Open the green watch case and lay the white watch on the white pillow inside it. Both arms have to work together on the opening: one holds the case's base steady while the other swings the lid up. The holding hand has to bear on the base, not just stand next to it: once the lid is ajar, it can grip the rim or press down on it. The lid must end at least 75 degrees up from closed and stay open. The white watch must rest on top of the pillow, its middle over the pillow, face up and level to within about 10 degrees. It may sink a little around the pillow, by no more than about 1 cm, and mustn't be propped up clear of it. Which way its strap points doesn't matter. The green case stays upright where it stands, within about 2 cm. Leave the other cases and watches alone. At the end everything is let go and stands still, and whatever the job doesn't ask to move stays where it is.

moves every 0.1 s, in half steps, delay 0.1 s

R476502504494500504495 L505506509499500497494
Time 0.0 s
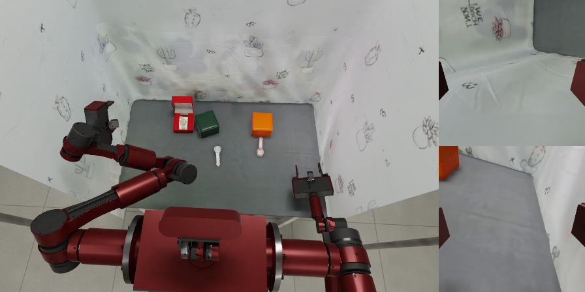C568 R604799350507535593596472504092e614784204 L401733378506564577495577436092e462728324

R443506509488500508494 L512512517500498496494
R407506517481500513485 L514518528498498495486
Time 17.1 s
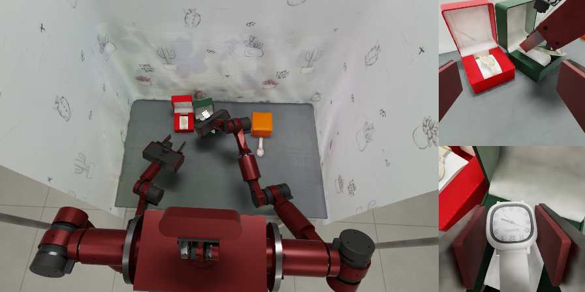C568 R483811415462577551580500560033e546768307 L456790377540538584590500457070e414797245

R497524503
R498514499
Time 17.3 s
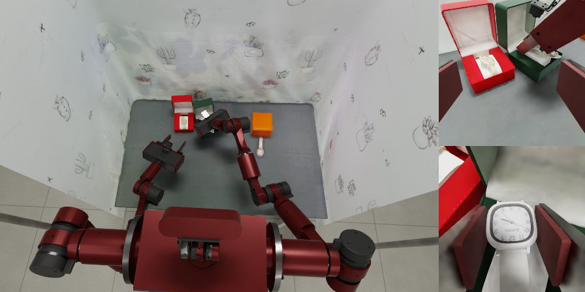C568 R482813416462577551580500560033e546767308 L456790377540538584590500457070e414797245

hold
hold
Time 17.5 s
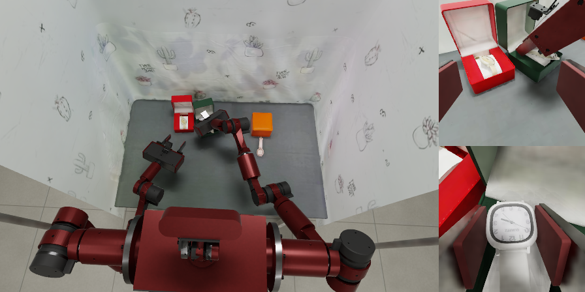C568 R482813415462577551580500560033e546767308 L456790377540538584590500457070e414797245

hold
R500500500502500501514
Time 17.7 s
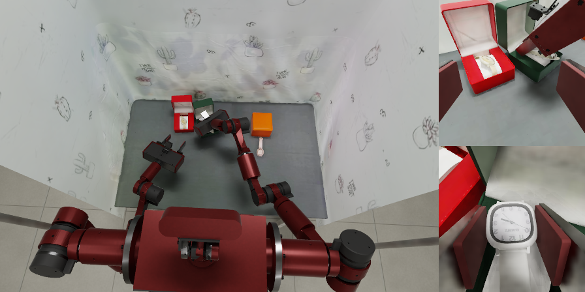C568 R482813416462577552580500560037e546767308 L456790377540538584590500457070e414797245

R500502500500500500508
R500500500500500500509
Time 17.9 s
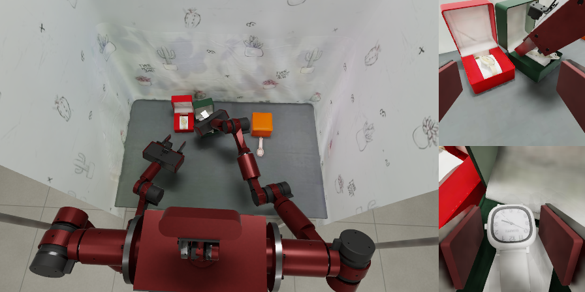C568 R482814415461577551580500560045e546767308 L456790377540538584590500457070e414797245

R501498498500500500507
R506478492
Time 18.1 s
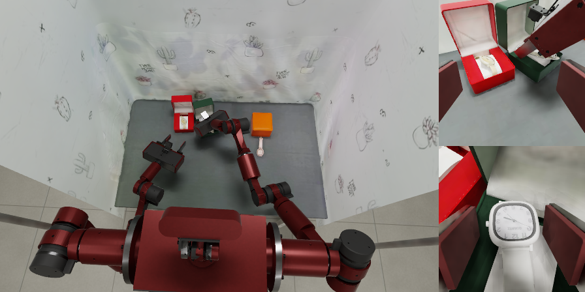C568 R482812415461577551580500560050e546767307 L456790377540538584590500457070e414797245

R508458486
R526436481
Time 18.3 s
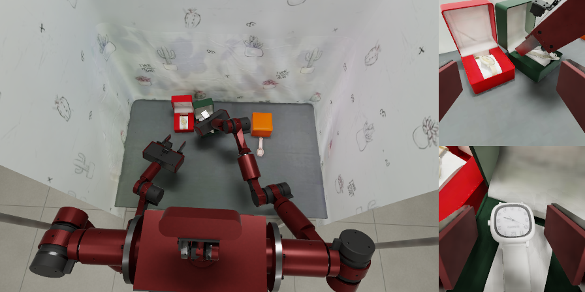C568 R483809415462576552580500560050e546768307 L456790377540538584590500457070e414797245

R542424475
R539434476
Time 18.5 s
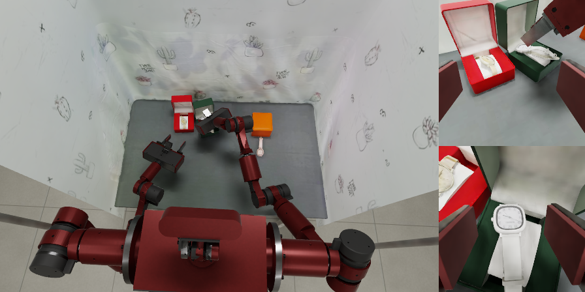C568 R487800411461576551580500560050e546769305 L456790377540538584590500457070e414797245

R531448481
R516472490
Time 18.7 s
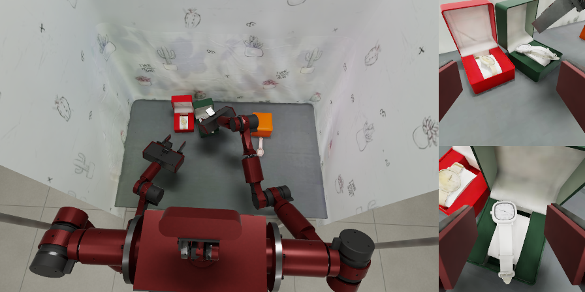C568 R491794409461576552580500560050e547770305 L456790377540538584590500457070e414797245

R503492497
hold
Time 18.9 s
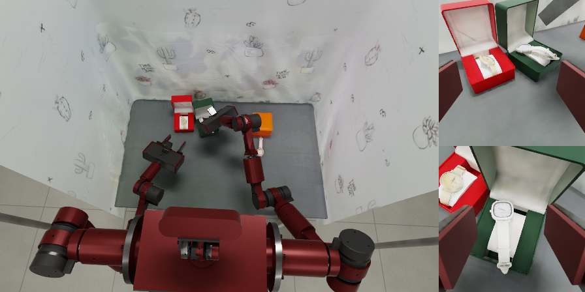C568 R491793409461576552580500560050e547770305 L456790377540538584590500457070e414797245

hold
hold
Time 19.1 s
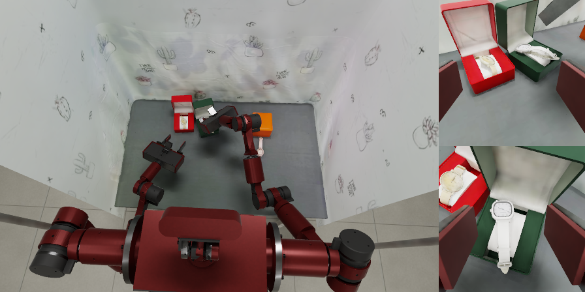C568 R491793409461576552580500560050e547770305 L456790377540538584590500457070e414797245

hold
hold
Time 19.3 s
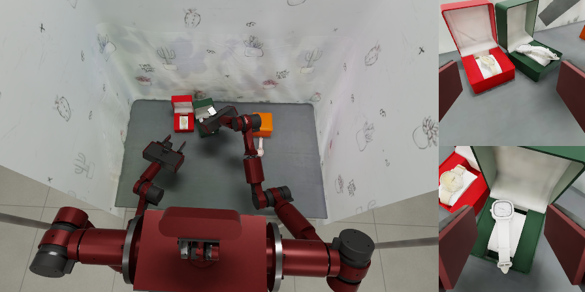C568 R491793409461576552580500560050e547770305 L456790377540538584590500457070e414797245

hold
hold
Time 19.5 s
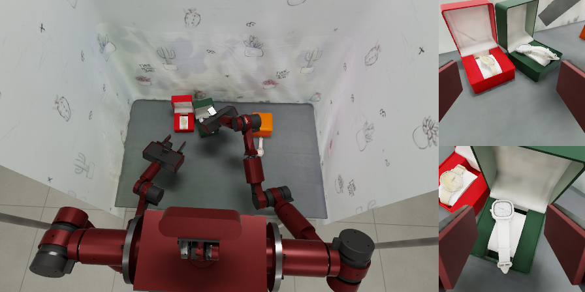C568 R491793409461576552580500560050e547770305 L456790377540538584590500457070e414797245

hold
hold
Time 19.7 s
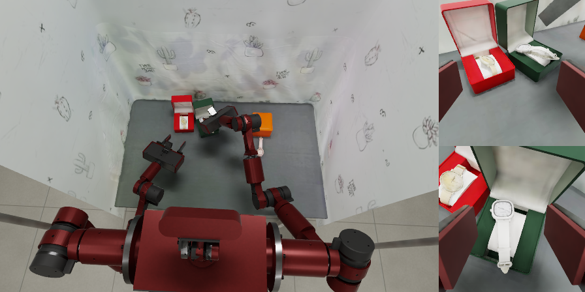C568 R491793409461576552580500560050e547770305 L456790377540538584590500457070e414797245

hold
hold
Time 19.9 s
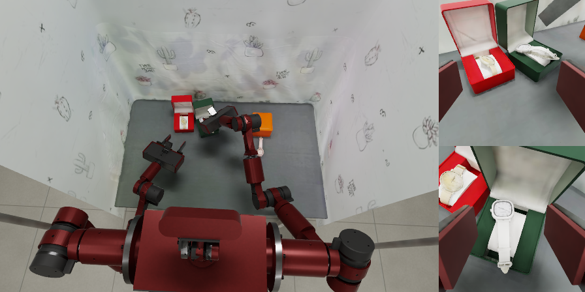C568 R491793409461576552580500560050e547770305 L456790377540538584590500457070e414797245

hold
hold
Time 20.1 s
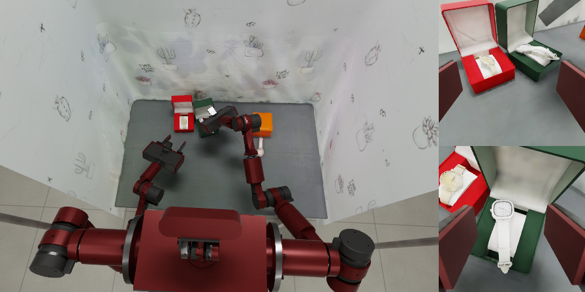C568 R491793409461576552580500560050e547770305 L456790377540538584590500457070e414797245

done
